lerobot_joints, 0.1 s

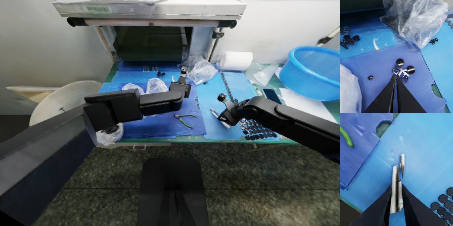R joints -25 60 53 -118 -55 -9 64, 439 -247 21, 24 20 -95, 65 -76 1, 22. L joints 52 -9 -84 90 54 65 -41, 617 -49 47, 71 -19 -68, -26 -97 0, 4. Torso joints 17. Base. Camera 219 23 463, 49 -1 -87, -1 -100 0
{"right_j1.pos": -24.5, "right_j2.pos": 60.0, "right_j3.pos": 53.0, "right_j4.pos": -117.5, "right_j5.pos": -55.1, "right_j6.pos": -9.0, "right_j7.pos": 64.4, "right_grip.pos": 22, "left_j1.pos": 51.8, "left_j2.pos": -8.7, "left_j3.pos": -84.1, "left_j4.pos": 90.2, "left_j5.pos": 53.6, "left_j6.pos": 64.5, "left_j7.pos": -41.3, "left_grip.pos": 4, "t1.pos": 16.6, "forward.pos": 0.0, "left.pos": 0.0, "turn_left.pos": 0.0}

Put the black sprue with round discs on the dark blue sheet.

{"right_j1.pos": -24.5, "right_j2.pos": 60.0, "right_j3.pos": 53.0, "right_j4.pos": -117.5, "right_j5.pos": -55.0, "right_j6.pos": -9.0, "right_j7.pos": 64.4, "right_grip.pos": 42, "left_j1.pos": 51.7, "left_j2.pos": -8.7, "left_j3.pos": -83.9, "left_j4.pos": 90.1, "left_j5.pos": 53.6, "left_j6.pos": 64.5, "left_j7.pos": -41.3, "left_grip.pos": 20, "t1.pos": 16.6, "forward.pos": 0.0, "left.pos": 0.0, "turn_left.pos": 0.0}
